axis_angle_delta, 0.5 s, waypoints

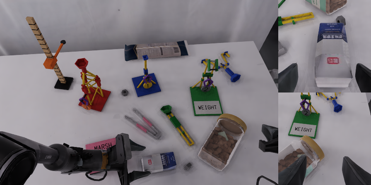R 229 -325 200, 77 5 -63, 6 -100 -1, 46. L 215 11 42, 12 -85 -51, -99 -13 -1, 70. Camera 3 5 707, 58 1 -82, -4 -100 -4

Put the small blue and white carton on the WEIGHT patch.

right position: 0.3 -0.2 0.5; rotation: -0.26 -0.91 -0.33 1.5; gripper: 4.6
left position: -1.2 -2.7 -0.6; rotation: -0.62 0.21 -0.76 3.2; gripper: 7.1
